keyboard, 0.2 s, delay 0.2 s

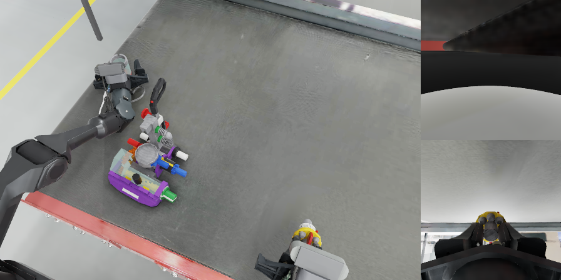R 177 583 96, 31 57 76, -93 -1 38, 20. L -284 719 682, -16 11 98, -99 1 -16, 77. Camera 760, 0 87 49, 100 0 0

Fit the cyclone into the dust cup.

R> x19 L> f1
